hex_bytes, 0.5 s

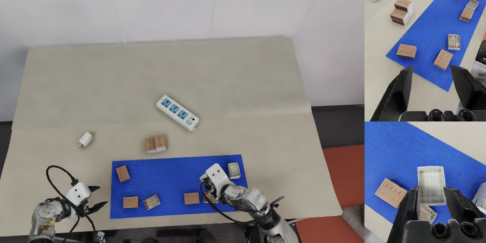R 102 956 238, -38 79 48, 79 1 61, 31. L -245 899 182, 66 62 43, 56 -1 -83, 49. Camera 1020, 1 90 44, 100 -1 0

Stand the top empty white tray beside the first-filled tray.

85A5B38BDAAC7FD4879FC80080080080080080063F
